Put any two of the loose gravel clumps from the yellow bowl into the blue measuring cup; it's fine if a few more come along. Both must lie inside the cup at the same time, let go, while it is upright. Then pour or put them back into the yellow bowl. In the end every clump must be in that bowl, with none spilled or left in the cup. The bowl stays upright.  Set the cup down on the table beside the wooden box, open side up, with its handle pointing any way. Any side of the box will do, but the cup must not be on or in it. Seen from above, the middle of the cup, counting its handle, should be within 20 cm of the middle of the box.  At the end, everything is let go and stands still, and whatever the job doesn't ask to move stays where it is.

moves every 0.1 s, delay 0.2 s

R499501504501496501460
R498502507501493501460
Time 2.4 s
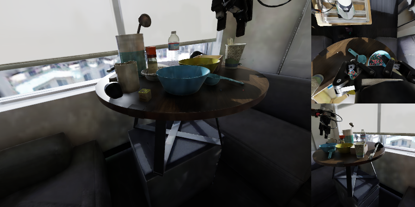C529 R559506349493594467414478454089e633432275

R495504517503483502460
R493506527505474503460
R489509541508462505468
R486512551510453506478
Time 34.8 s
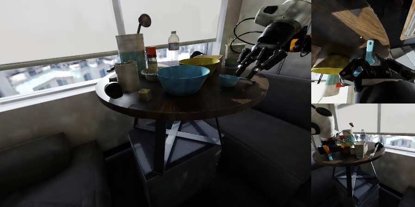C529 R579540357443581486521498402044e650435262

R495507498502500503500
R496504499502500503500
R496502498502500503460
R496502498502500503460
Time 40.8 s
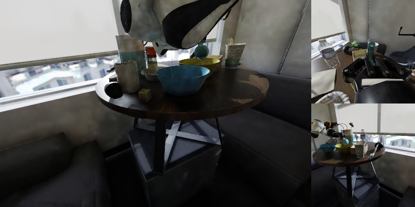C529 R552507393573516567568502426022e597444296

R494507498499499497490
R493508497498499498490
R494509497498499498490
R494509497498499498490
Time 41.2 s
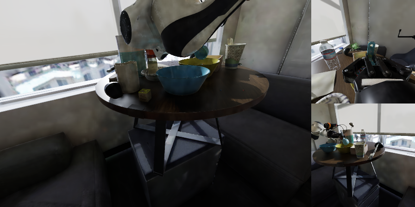C529 R552507393573513567568503426022e595445296

R496507498
R498505500
hold
hold
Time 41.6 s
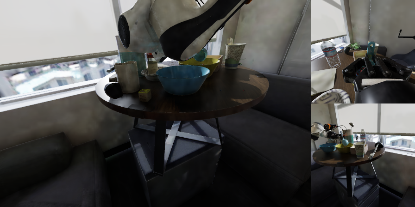C529 R550509392572512568569501427022e594446296

hold
hold
hold
hold
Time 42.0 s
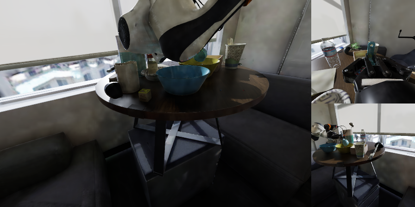C529 R550509393572512568568501427022e593446296

R501501498
R501501498
R503500499497501503490
R505500500495502505490
R509498502489503513490
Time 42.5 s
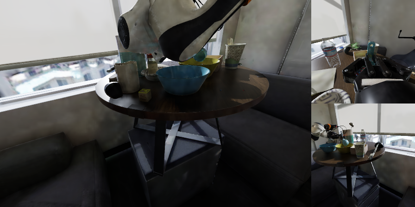C529 R550509393573513568568500427022e594446296

R514497505484504521490
R520493509477506531490
R525489511473507537490
R526487511471508540490
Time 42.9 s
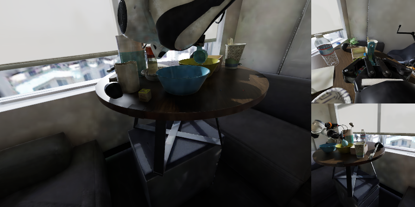C529 R553511393573533560563499423022e599443296

R525488510472508541490
R524494506475509541490
R524499503478510541490
R528506498482513541490
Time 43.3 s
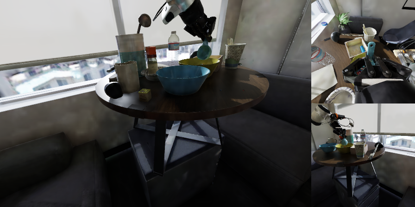C529 R562507395556575534554498416021e611438293

R532510495485516541490
R536515490488519541490
R539517486489521541490
R542518482490523542490
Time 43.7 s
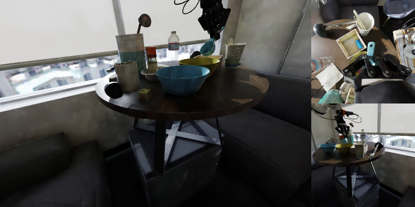C529 R572509396518598507537500407021e624435289

R544518480490524543490
R543521478493526542490
R541523477496527540490
R535528475499527534490
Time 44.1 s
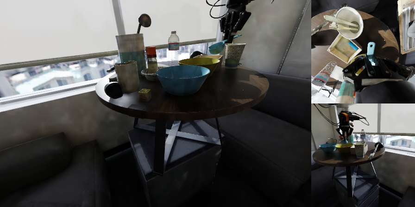C529 R585514393475597495512498401021e635433282

R529532474501526530490
R519538476502521522490
R512542480503517516490
R504543486503511509490
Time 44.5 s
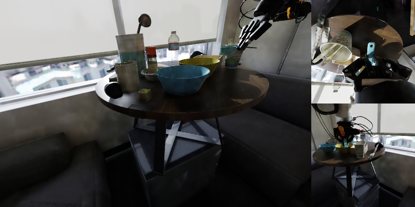C529 R594522389449586501491496401021e642433275

R499542491503506504490
R497535496503503502490
R496529500502502500490
R499524502
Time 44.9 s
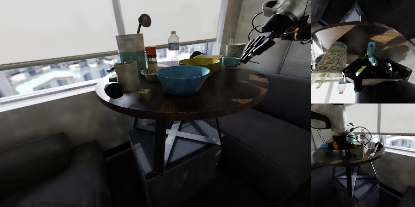C529 R594534385443582506484496401021e644433272

R501521503
R502518503
R503516503
R503512502
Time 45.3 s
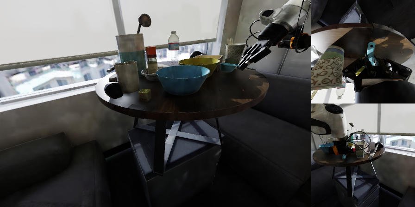C529 R593539385443582506484496401021e643433275

R503510502
R503507502
R503506502
R503506502502502500518
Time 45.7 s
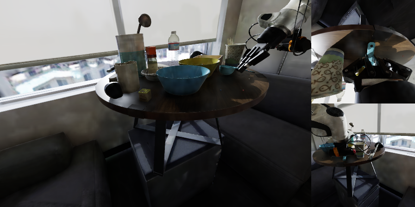C529 R593541385443582506484495401021e643433276

R503506501502502500519
R503505500502502500519
R502504500501501500511
hold
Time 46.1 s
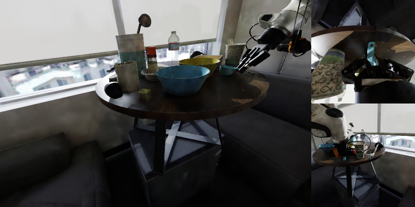C529 R594542386443582508482497402039e643433276

hold
hold
hold
hold
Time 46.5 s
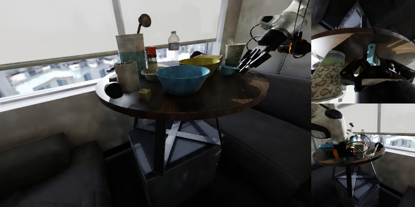C529 R594543386443582508482497402040e643433275

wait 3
R500496499
R500493499
R500482498500500499500
R501471497500501498500
R501458493498502492500
R500447489497503487500
R500442485496504482500
R501441483495506478500
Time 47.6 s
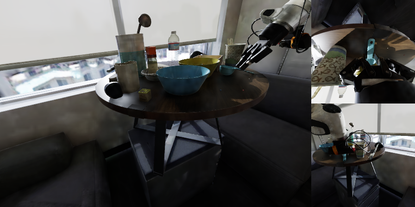C529 R593535386446584510481499402040e644434271

R504456485495506481500
R507470488496506484500
R510487492496505489500
R512497495496504492500
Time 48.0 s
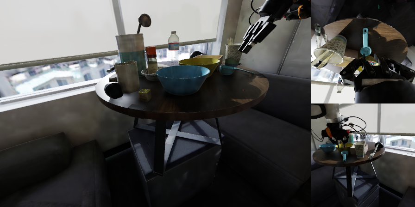C529 R590519383460591511478502402040e645434262

R512501496496503494500
R511501497496502494500
R510501497496502494500
R510501497496502494500
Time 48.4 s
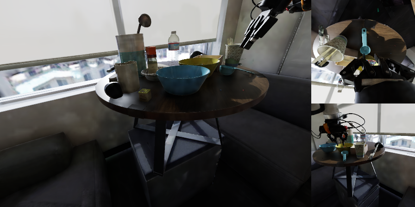C529 R591518382462592511477502403040e645435260

R507500499497502496500
R504500500498501497500
R502501501
R500501502
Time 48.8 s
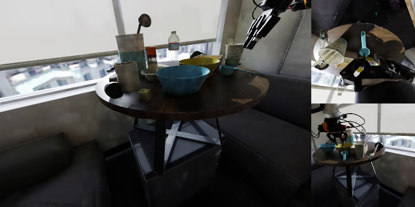C529 R593517381466594509475500403040e644434260

R500501502
hold
hold
hold
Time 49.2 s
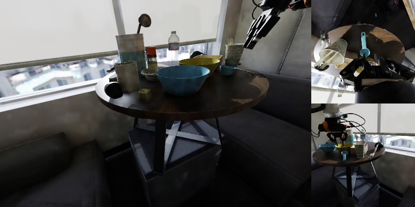C529 R593518381467594508475500403040e643434261

hold
hold
hold
hold
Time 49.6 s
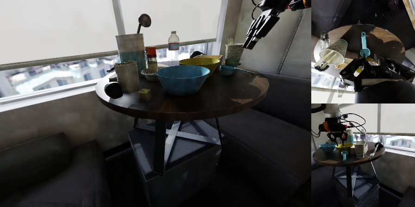C529 R593518382467594508475500403040e643434261

hold
hold
hold
hold
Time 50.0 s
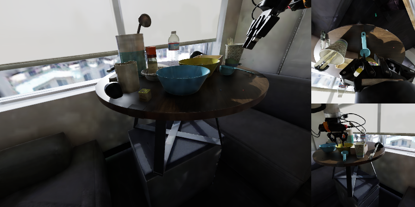C529 R593518382467594508475500403040e643434261

hold
hold
hold
hold
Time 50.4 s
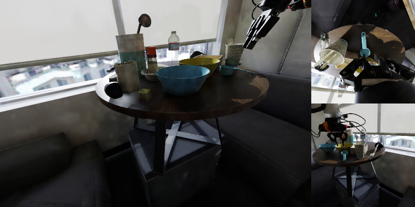C529 R593518382467594508475500403040e643434261

done
